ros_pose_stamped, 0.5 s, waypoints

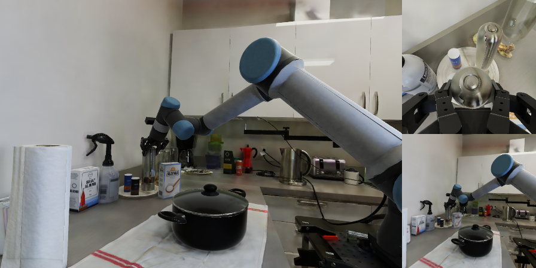R 838 -353 221, 49 -38 -79, -61 -79 0, 51. Camera 401 528 320, 21 -98 0, -98 -21 4
pose: {position: {x: 0.8377, y: -0.3527, z: 0.2207}, orientation: {x: 0.895, y: -0.307, z: 0.307, w: 0.105}}
gripper: {position: 0.0507}

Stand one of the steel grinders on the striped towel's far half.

pose: {position: {x: 0.7532, y: -0.2722, z: 0.2344}, orientation: {x: 0.901, y: -0.307, z: 0.290, w: 0.095}}
gripper: {position: 0.0106}
